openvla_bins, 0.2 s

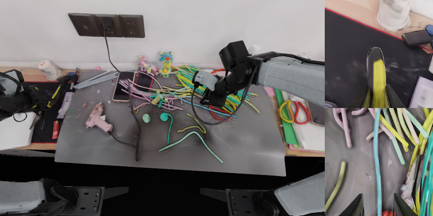R 162 -36 563, -37 28 89, 40 -81 42, 31. L -511 -54 578, -28 -30 91, 91 -39 16, 16. Camera 557, -1 -46 -89

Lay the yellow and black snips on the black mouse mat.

128 128 128 128 128 128 77 113 131 138 127 124 119 0
